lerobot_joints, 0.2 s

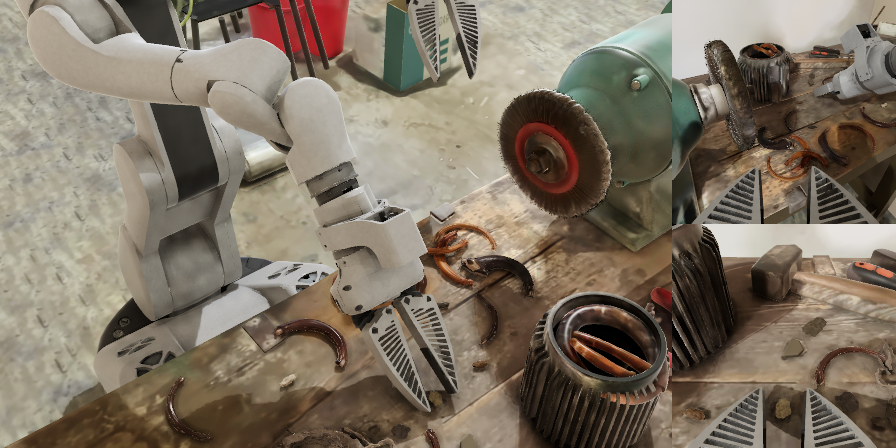R joints -30 -4 -21 -87 34 -52 -35, 724 -94 18, 74 0 -67, 1 -100 0, 32. L joints 87 33 -28 -160 -51 65 -1, 430 174 180, 74 -37 -56, -45 -89 0, 39. Base. Camera 1092 -491 770, -59 42 -69, 58 81 0
{"right_j1.pos": -29.6, "right_j2.pos": -3.9, "right_j3.pos": -21.4, "right_j4.pos": -86.7, "right_j5.pos": 34.4, "right_j6.pos": -51.7, "right_j7.pos": -35.1, "right_grip.pos": 26, "left_j1.pos": 87.5, "left_j2.pos": 32.9, "left_j3.pos": -27.8, "left_j4.pos": -160.4, "left_j5.pos": -50.5, "left_j6.pos": 65.1, "left_j7.pos": -0.6, "left_grip.pos": 32, "forward.pos": 0.0, "left.pos": 0.0, "turn_left.pos": 0.0}

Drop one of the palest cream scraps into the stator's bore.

{"right_j1.pos": -29.6, "right_j2.pos": -3.9, "right_j3.pos": -21.5, "right_j4.pos": -86.5, "right_j5.pos": 34.2, "right_j6.pos": -51.4, "right_j7.pos": -35.0, "right_grip.pos": 25, "left_j1.pos": 87.5, "left_j2.pos": 32.9, "left_j3.pos": -27.8, "left_j4.pos": -160.4, "left_j5.pos": -50.5, "left_j6.pos": 65.1, "left_j7.pos": -0.6, "left_grip.pos": 33, "forward.pos": 0.0, "left.pos": 0.0, "turn_left.pos": 0.0}
